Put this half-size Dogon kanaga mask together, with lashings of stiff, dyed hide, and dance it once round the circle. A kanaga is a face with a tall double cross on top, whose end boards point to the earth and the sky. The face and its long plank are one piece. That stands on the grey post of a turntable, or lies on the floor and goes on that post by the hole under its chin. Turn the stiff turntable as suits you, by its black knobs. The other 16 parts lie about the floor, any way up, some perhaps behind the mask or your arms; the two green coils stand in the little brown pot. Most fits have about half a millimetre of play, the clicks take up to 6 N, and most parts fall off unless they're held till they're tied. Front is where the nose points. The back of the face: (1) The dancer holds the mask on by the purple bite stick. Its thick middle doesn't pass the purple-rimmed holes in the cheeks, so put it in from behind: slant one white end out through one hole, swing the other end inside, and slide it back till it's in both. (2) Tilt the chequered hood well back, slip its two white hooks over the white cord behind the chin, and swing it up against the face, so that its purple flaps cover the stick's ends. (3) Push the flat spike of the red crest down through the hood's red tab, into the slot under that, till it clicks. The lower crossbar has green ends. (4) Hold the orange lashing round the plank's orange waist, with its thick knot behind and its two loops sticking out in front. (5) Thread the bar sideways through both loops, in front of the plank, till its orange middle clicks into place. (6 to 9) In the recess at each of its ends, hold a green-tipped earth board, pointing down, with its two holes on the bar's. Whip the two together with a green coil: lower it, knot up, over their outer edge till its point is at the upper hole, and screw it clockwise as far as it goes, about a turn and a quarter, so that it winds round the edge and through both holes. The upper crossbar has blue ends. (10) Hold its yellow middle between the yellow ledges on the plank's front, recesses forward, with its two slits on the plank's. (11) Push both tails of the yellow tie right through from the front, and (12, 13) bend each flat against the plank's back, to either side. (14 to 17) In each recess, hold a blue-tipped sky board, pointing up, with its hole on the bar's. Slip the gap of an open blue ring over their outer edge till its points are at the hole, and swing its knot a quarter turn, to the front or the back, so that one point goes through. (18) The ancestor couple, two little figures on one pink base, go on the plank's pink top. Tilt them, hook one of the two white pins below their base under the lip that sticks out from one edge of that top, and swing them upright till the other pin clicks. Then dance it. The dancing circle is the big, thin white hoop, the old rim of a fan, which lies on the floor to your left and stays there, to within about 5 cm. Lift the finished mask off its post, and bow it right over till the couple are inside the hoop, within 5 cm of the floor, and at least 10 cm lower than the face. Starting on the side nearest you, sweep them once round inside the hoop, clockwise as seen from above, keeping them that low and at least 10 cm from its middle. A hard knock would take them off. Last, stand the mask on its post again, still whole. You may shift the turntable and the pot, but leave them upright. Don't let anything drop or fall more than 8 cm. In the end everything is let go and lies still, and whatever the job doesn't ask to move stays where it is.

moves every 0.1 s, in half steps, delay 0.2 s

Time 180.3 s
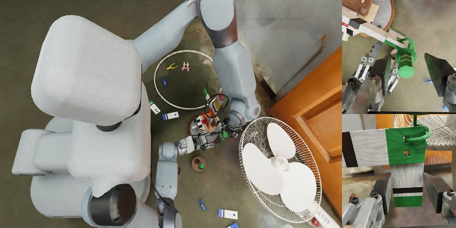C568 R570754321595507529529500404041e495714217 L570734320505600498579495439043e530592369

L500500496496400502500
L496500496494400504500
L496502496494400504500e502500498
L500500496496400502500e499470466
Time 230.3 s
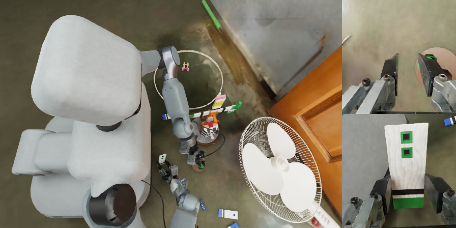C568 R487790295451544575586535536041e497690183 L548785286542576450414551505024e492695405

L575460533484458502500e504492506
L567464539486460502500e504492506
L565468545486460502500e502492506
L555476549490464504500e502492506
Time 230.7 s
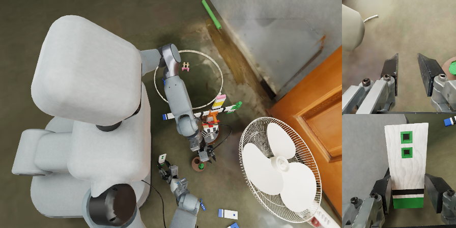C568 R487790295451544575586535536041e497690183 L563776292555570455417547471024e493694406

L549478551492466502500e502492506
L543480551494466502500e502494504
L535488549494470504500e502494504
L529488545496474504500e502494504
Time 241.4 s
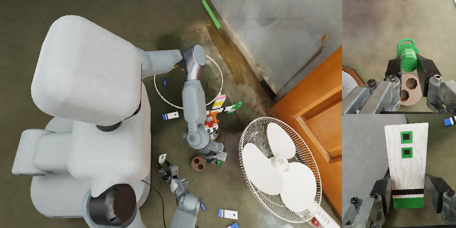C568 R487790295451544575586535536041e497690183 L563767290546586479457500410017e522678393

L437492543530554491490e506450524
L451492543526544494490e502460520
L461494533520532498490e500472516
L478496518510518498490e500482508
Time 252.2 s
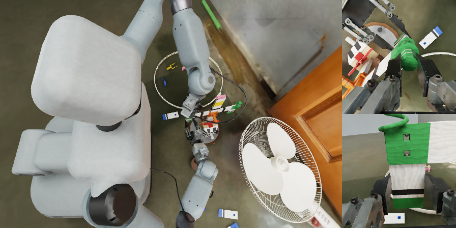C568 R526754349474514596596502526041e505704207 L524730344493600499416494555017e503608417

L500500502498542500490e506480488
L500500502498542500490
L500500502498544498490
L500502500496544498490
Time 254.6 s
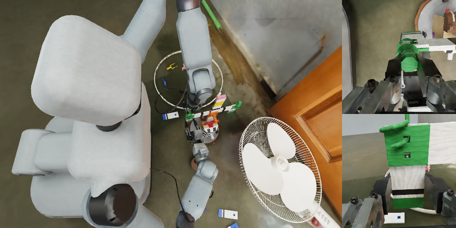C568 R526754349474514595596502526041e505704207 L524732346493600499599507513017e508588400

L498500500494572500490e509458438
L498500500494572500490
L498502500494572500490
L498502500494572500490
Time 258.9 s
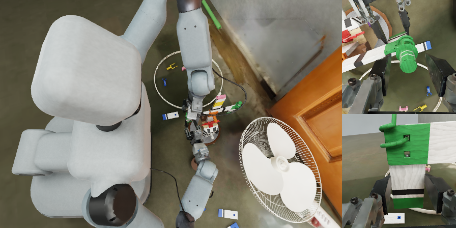C568 R526754349474514596596502526041e505704207 L524733345492600500400492499042e509587398

L504500506504484500500
L504500504
L504500502
hold
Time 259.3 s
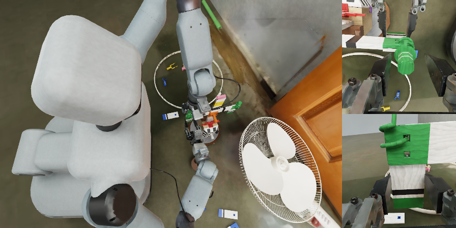C568 R526754349474514596596502526041e505704207 L524733345492600499406492466042e508589401

hold
L504500502490492498500
L504500504480486498500
L500500506486490500500e472490515
Le498480486
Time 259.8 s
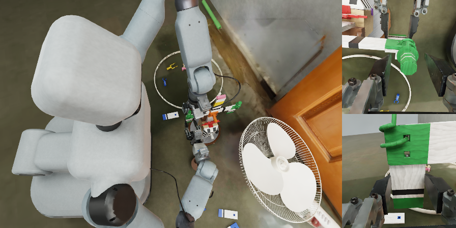C568 R526754349474514596596502526041e505704207 L524733345493600494407491464042e506590404

L500498506
L500500502
hold
hold
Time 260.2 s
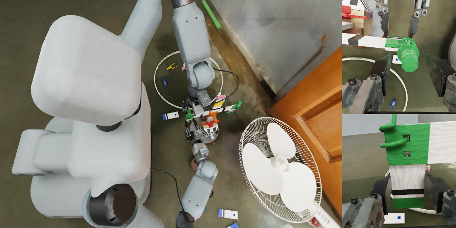C568 R526754349474514596596502526041e505704207 L524733345493599490408489461042e503588405

L500500500500500500460
L500500500500500500460
L500500500500500500469
L500500500500500500483
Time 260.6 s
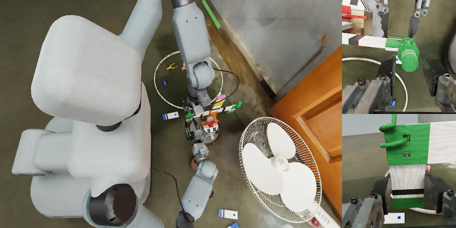C568 R526754349474514596596502526041e505704207 L524733345493599489408489461024e503588405

L500500500500500500483
L500500500500500500483
L498500496512502500490
L498500494522504500490
L498502494512538498490e542462417
L498504496500568498490e523454422
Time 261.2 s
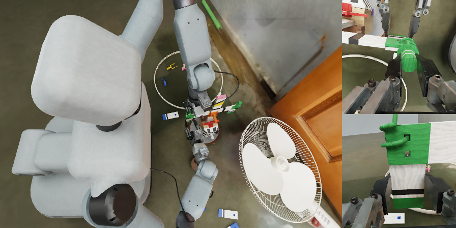C568 R526754349474514596596502526041e505704207 L524732345493600495408492461017e505587401

L498502502496572500490
L498500502496570500490
L498500502496570500490e505478458
L498502502496572500490e505480460
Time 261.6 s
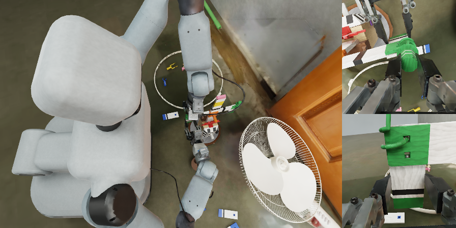C568 R526754349474514595596502526041e505704206 L524733344493600499400493507017e511580388

L500502502496572500490
L500500502496570500490
L500500502496570498490
L500502500496572498490e502500498
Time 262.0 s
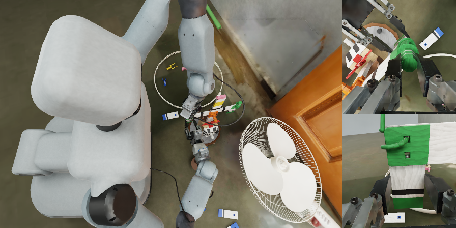C568 R526754349474514595596502526041e505704206 L524733344493600499419495558017e512577381

L500502500496572500490e500504508
L500502498496570500490
L500502498494570500490
L500502498494570500490
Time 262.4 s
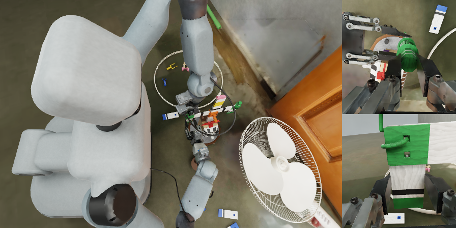C568 R526754349474514596597502526041e505704207 L523734345494600500461497592017e512576380

L500502500496570498490e500510518
L500502498496570498490e500512524
L500502496494570500490
L500502496494572500490
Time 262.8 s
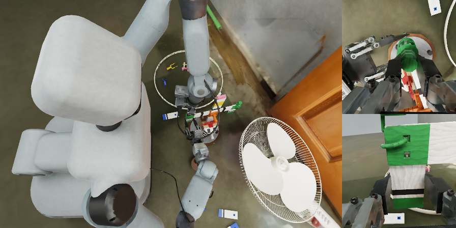C568 R526754349474514596597502526041e505704207 L523734345494600500515501599017e512577380

L502502496494562500490
L500502496496554500490
L500502496496554500490
L500502496494554500490
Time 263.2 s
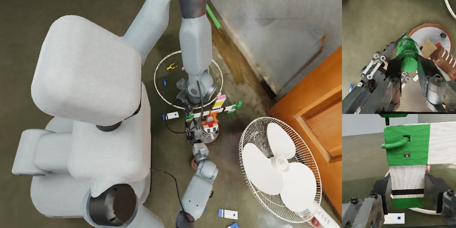C568 R526754349474514596596502526041e505704207 L523734345494600500561504579017e512578383

L500502496494554500490
L500502496496554500490e506490476
L500502496496552500490e505488468
L500502498496552500490
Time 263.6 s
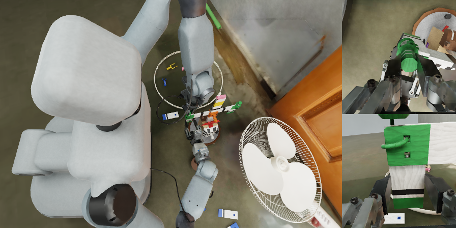C568 R526754349474514595596502526041e505704207 L523735346494600499588506547017e512579384

L500502498496554500490
L498500498496554500490
L498500498494554500490
L500500496494554500490e500498498
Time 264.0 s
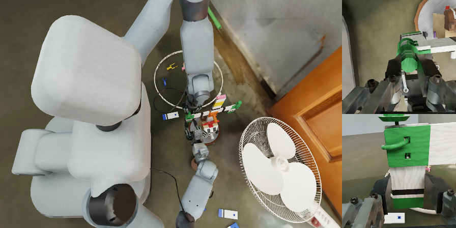C568 R526754349474514595596502526041e505704207 L523735346494600500600506507017e514577379

L500500496496554500490e500500500
L498502496496554500490
L498502496496554500490
L498502496496554500490
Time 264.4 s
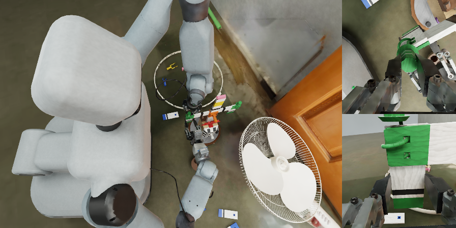C568 R526754349474514596596502526041e505704207 L524735346494600499594505466017e514576377

L498500496496554500490e500502504
L498500498496554500490e498504514
L498500496496530500490
L496502496498508502490
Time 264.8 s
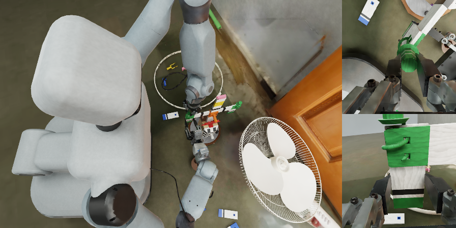C568 R526754349474513596597502526041e505704207 L524735346494600499572504431017e514576375

L498502496
L496500496
L496500496
L498500496
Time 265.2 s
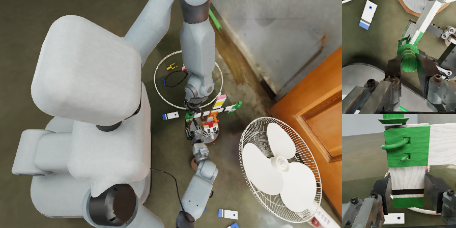C568 R526754349474514596597502526041e505704207 L524735346494600499567503425018e514576376

L498500496
L498500496
L498500496
L498500496
L498502496
L498502498
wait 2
R500500500500500502517 L498500498500500500517
R500500500500500502517 L498500498500500500517
R502500502500500500515 L500500498500500500513
R504498502500500500506
hold
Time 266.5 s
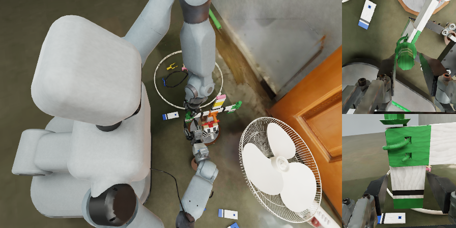C568 R526754349473514595596502527054e505704207 L524735345494600498566503425031e514576376

L498500504
L498500504
hold
R506498484 L500484502
R509496468 L502466504
R515494456 L506456502
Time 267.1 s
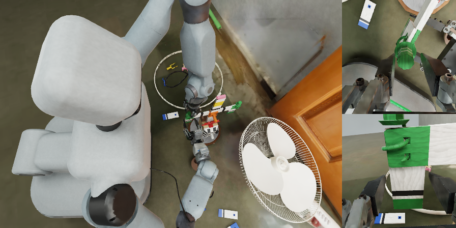C568 R526754349473514595596502527057e505704206 L524735345493600498566503425033e513576376

R515488462 L506458502e454478527
R513488468 L504464500e461484529
R510490476 L504470498
R508492480 L502476500
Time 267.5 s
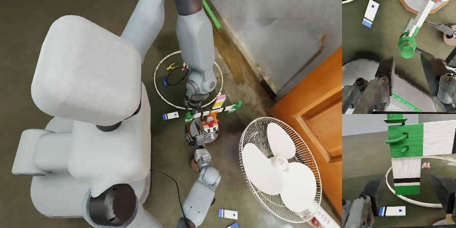C568 R528754341473514595596503527057e505701202 L524727346493600499566504425033e506571378

R506492484 L502480500
R506494486 L502484500
R506492486e488502492 L502484500
R508492486e488502492 L502484500
